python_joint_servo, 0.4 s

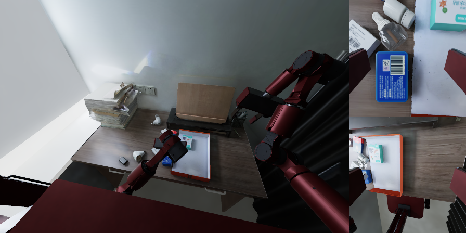R joints 166 -100 -72 -75 -9 142 -3, 573 -238 310, 11 25 -96, -1 -97 -26, 92. L joints -100 -117 146 -105 30 117 -44, 482 96 84, 40 1 -92, 4 -100 1, 82. Torso joints 547. Base. Head 10 42. Camera 94 11 704, 73 13 -67, 18 -98 0
right.servo_j([2.890, -1.744, -1.259, -1.313, -0.158, 2.480, -0.046])
right.gripper.move(0.092)
left.servo_j([-1.738, -2.036, 2.547, -1.834, 0.525, 2.034, -0.768])
left.gripper.move(0.082)
torso.move(0.547)
base.move(0.000, 0.000, 0.000)
head.move(0.175, 0.731)

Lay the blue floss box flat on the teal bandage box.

left.servo_j([-1.724, -2.015, 2.520, -1.917, 0.453, 2.167, -0.757])
left.gripper.move(0.081)
base.move(0.000, 0.000, 0.001)
